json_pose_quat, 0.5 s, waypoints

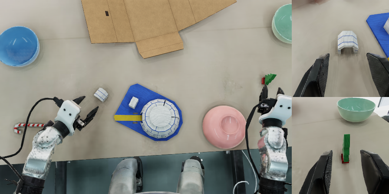R 314 -363 77, 92 -28 -27, -29 -96 0, 36. L 304 172 47, 68 -58 -44, -65 -76 0, 49. Camera 140 12 826, 22 -1 -98, -5 -100 0
{"right": {"position": [0.314, -0.363, 0.077], "rotation": [0.089, 0.789, -0.115, 0.597], "gripper": 0.036}, "left": {"position": [0.304, 0.172, 0.047], "rotation": [0.183, 0.796, -0.293, 0.497], "gripper": 0.049}}

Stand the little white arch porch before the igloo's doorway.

{"right": {"gripper": 0.034}, "left": {"position": [0.329, 0.149, 0.018], "rotation": [0.182, 0.800, -0.292, 0.492], "gripper": 0.050}}
